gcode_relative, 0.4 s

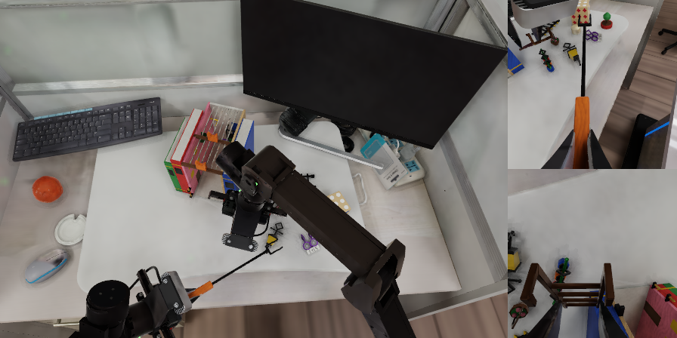R 339 38 101, 2 21 -98, 25 95 21, 33. L 165 142 121, 41 -74 -54, -88 -48 -1, 14. Camera 38 24 851, 49 -2 -87, -4 -100 0

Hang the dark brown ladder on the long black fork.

T1 G91 G1 X-12.7 Y-52.9 Z5.5 A6.0 B17.5 C-12.2 S21.7
T2 G91 G1 X0.3 Y0.3 Z0.1 A0.0 B0.0 C0.1 S0.0
